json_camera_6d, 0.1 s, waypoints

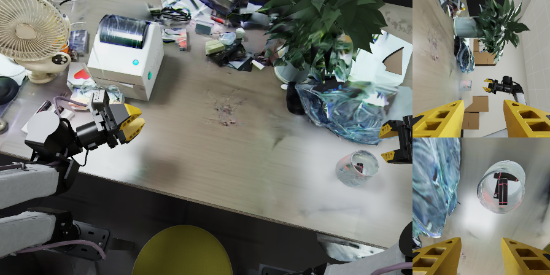R 439 19 596, -16 22 96, -5 97 -23, 39. L -165 -48 590, 88 -39 26, 7 -44 -90, 38. Camera 698, 7 -43 -90
{"right": {"position": [0.439, 0.019, 0.596], "rotation": [0.986, 0.084, 0.140, -0.051, 0.972, -0.229], "gripper": 0.039}, "left": {"position": [-0.165, -0.048, 0.590], "rotation": [-0.461, -0.810, 0.362, 0.069, -0.440, -0.896], "gripper": 0.038}}

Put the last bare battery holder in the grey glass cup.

{"done": true}
